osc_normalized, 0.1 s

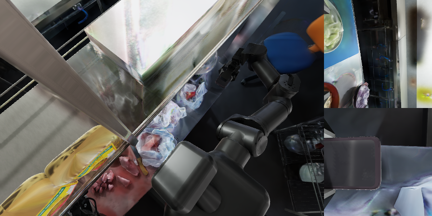R 191 -683 103, -1 0 -100, 100 5 -1, 75. L 462 334 217, 93 -25 -28, -26 -97 -1, 107. Camera 149 18 1108, 21 -24 -95, -76 -65 0

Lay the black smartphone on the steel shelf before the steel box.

[0.000, 0.003, 0.036, 0.000, 0.000, 0.000, 0.36, 0.000, 0.000, 0.000, 0.000, 0.000, 0.000, -1.00]
